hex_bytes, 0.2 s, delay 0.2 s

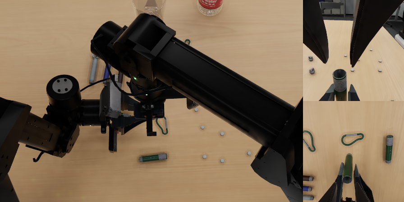R -37 738 265, 0 100 0, 1 0 -100, 17. L -43 789 264, 100 9 2, 2 -1 -100, 13. Camera 864, -5 94 35, 100 5 0

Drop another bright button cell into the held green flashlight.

A0A76A8648127ED801CDF800800800800800800FFF
